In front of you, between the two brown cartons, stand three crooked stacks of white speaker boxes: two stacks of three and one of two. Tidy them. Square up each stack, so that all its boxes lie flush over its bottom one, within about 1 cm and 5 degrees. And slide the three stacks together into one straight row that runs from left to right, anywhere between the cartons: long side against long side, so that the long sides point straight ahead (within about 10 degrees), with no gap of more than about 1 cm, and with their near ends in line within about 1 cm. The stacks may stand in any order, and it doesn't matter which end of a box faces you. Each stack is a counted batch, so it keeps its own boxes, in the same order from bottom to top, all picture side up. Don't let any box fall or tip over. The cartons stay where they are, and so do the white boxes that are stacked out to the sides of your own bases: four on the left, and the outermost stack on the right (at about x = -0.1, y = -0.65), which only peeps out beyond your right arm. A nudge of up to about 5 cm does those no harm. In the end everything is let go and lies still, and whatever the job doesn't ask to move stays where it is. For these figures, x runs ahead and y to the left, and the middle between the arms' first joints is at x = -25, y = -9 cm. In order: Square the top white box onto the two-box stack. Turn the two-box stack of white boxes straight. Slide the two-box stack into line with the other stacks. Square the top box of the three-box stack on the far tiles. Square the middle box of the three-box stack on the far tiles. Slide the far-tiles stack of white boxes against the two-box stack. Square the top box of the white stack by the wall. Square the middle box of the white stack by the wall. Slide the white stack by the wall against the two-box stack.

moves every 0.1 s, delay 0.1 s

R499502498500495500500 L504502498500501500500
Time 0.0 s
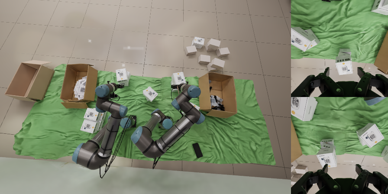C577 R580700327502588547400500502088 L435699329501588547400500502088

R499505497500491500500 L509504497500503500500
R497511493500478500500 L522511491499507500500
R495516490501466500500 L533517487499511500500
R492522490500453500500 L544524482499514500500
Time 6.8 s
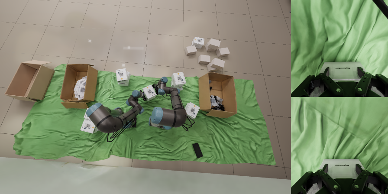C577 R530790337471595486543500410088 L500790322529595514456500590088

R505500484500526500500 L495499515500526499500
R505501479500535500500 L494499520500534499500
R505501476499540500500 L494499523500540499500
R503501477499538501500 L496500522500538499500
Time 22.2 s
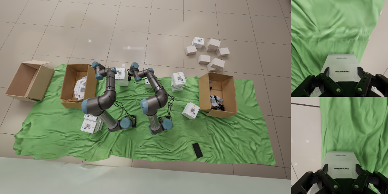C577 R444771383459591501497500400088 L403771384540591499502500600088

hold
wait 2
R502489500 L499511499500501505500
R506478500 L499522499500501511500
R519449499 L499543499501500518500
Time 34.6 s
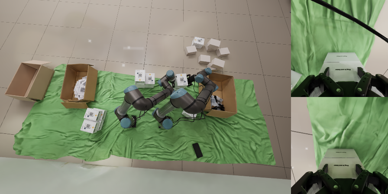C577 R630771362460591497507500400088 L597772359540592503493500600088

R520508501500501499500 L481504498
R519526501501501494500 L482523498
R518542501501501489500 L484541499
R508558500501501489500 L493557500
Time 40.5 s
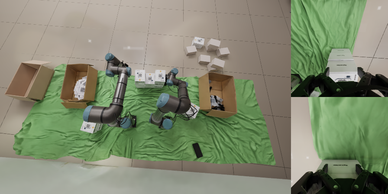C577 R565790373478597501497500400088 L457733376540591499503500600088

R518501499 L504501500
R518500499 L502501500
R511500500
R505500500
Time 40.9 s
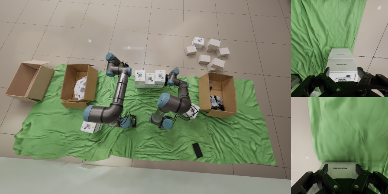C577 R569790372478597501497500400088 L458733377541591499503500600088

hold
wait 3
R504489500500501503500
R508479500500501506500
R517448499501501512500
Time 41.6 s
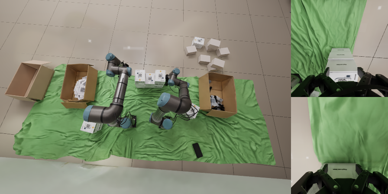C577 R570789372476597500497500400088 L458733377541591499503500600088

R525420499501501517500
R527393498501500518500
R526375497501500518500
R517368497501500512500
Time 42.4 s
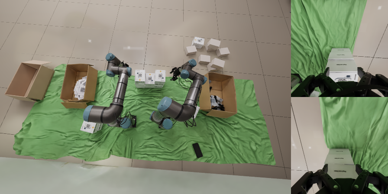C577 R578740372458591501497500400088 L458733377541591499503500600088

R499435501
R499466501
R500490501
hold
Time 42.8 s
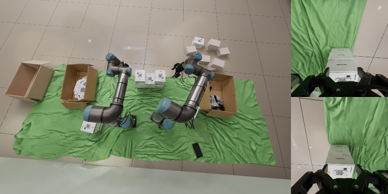C577 R578726372459591501496500400088 L458733377541591499503500600088

R500504501
R500504500
R500503500
hold
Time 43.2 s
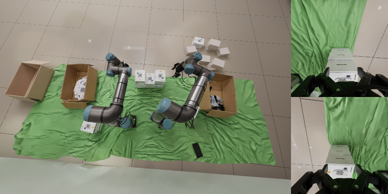C577 R578726372459591501496500400088 L458733377541591499503500600088

hold
hold
hold
hold
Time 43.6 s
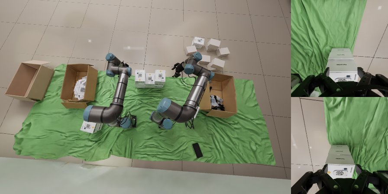C577 R578726372459591501496500400088 L458733377541591499503500600088

hold
hold
hold
hold
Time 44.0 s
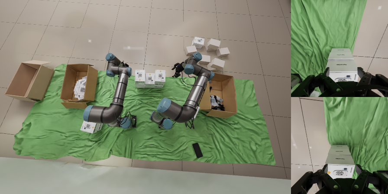C577 R578727372459591501496500400088 L458733377541591499503500600088

hold
hold
hold
hold
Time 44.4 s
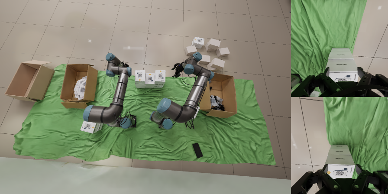C577 R578727372459591501496500400088 L458733377541591499503500600088

done
